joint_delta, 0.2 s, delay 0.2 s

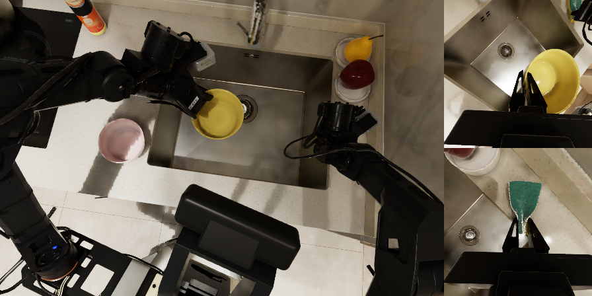R joints 26 118 -98 16 -41 44, 504 -206 18, 51 -33 -80, -53 -85 1, 16. L joints -23 94 -82 16 -10 12, 438 143 131, 40 -50 -77, -57 -79 22, 5. Camera 231 21 677, 19 8 -98, 39 -92 0

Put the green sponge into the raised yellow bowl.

R512485495522498494484 L500501505493501500495
